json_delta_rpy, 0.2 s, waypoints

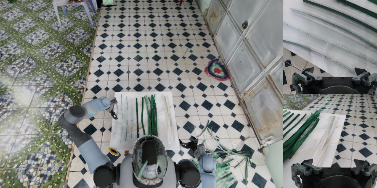R 293 -333 126, 77 21 -60, 25 -97 -2, 103. L 546 250 50, 14 -14 -98, -88 -47 -5, 103. Camera -99 38 1385, 54 -2 -84, -3 -100 1

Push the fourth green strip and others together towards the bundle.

{"left": {"position": {"x": -2.6, "y": 6.6, "z": -2.7}, "rotation": {"roll": 4.9, "pitch": -2.0, "yaw": -24.9}, "grip": 1.00}}
